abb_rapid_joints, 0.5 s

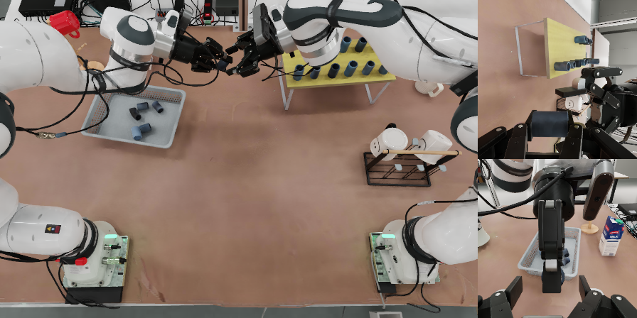R joints 20 23 23 -101 70 142 -104, 511 62 327, -2 86 -50, 100 2 0, 76. L joints -5 12 -27 -118 -76 135 25, 514 70 317, 2 -87 -49, 1 -49 87, 42. Camera -91 18 1046, 36 1 -93, 0 -100 -1
T_ROB_R: MoveAbsJ [20.2,22.9,22.9,-101.2,70.5,141.7,-104.1], vmax, fine, tool0;
T_ROB_R: g_MoveTo 76.3;
T_ROB_L: MoveAbsJ [-5.0,12.0,-26.9,-117.5,-75.7,135.0,24.9], vmax, fine, tool0;
T_ROB_L: g_MoveTo 42.0;

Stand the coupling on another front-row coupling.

T_ROB_R: MoveAbsJ [20.7,23.1,22.2,-100.9,70.8,141.7,-104.4], vmax, fine, tool0;
T_ROB_R: g_MoveTo 76.0;
T_ROB_L: MoveAbsJ [-4.9,11.7,-26.9,-118.1,-75.7,135.0,24.8], vmax, fine, tool0;
T_ROB_L: g_MoveTo 1.8;
